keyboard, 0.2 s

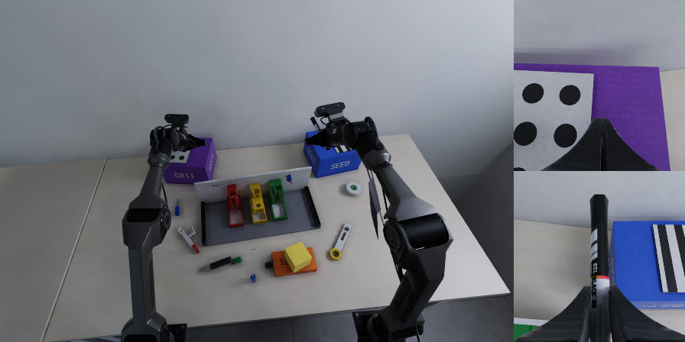R 195 603 607, -16 72 67, 97 0 23, 13. L -277 703 692, 6 77 64, 100 -1 -8, 0. Camera 874, -2 79 62, 100 3 0

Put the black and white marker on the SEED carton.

R> d7 f16 w19 k1 x13
